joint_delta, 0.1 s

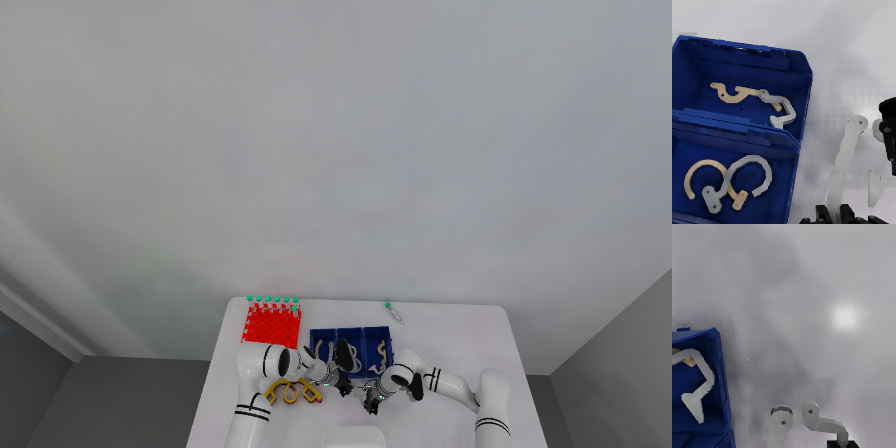R joints 54 94 -137 -85 67 69 156, 299 -54 71, 0 25 -97, -100 4 1, 7. L joints -103 -93 35 -74 -48 -17 108, 359 4 75, 11 -40 -91, -97 -25 -1, 12. Camera -58 28 1317, 68 1 -73, -1 -100 -2

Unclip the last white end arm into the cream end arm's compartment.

R504493508497502508519493 L504509491482488521497488
